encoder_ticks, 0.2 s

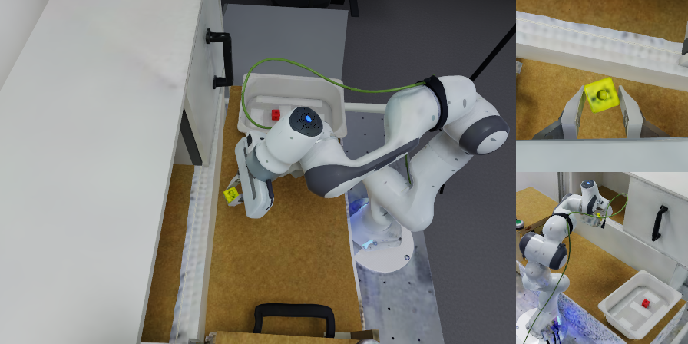R joints 38 -31 -25 -129 -17 129 56, 514 79 321, 48 11 -87, 20 -98 -1, 42. Camera 452 422 1139, 0 -45 -89, -100 -3 2
2486,1696,1767,585,1854,3514,2681,42

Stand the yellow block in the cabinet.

2499,1839,1741,691,1895,3539,2672,0
